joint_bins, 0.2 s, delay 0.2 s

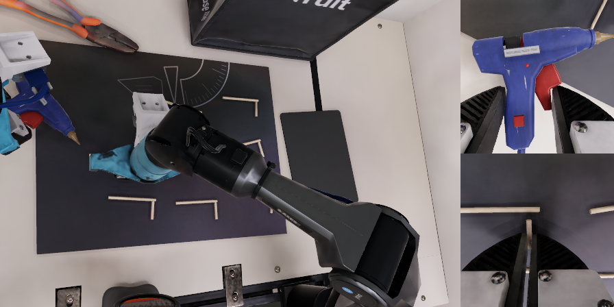R joints 49 120 -90 0 66 51, 257 27 21, -1 -1 -100, 0 -100 1, 3. L joints 1 105 -72 -25 66 76, 339 211 61, -1 -39 -92, -89 -42 19, 45. Camera 153 195 720, 17 -44 -88, -9 -90 43

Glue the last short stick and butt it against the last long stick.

128 128 128 128 128 128 0 128 128 128 128 128 128 0
